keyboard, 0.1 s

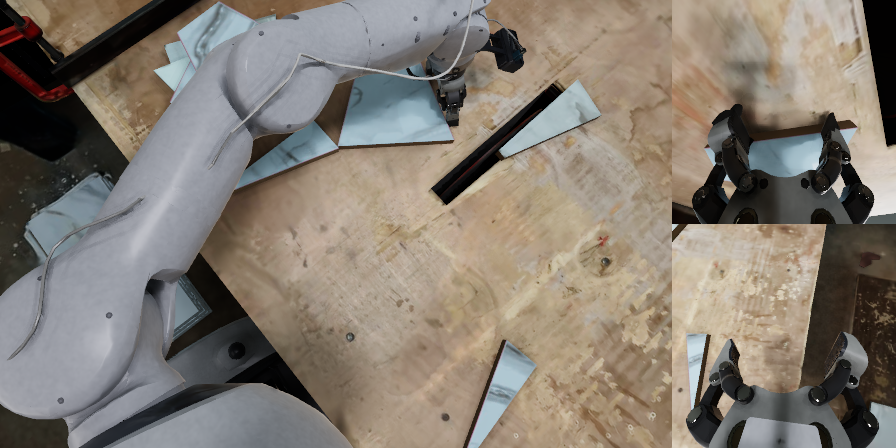R 493 589 -235, 52 59 62, 77 -2 -63, 121. L 224 745 424, 23 97 4, 15 1 -99, 98. Camera 753, 2 97 23, 100 -2 0

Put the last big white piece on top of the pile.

L> a3 r16 w6 i1 q1
